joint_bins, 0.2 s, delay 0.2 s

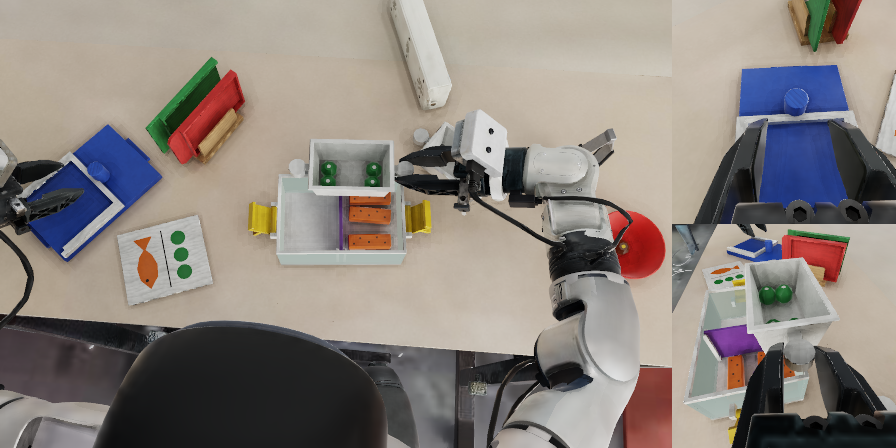R joints -58 -44 45 47 46 -12 76, 336 -66 95, 2 92 -39, 100 -2 1, 20. L joints -12 67 5 41 -31 0 -72, 272 345 53, 64 -50 -59, -61 -79 0, 41. Camera 76 -27 682, 30 5 -95, 17 -99 0

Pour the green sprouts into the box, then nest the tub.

136 113 128 98 115 117 103 0 128 128 128 128 128 128 128 132
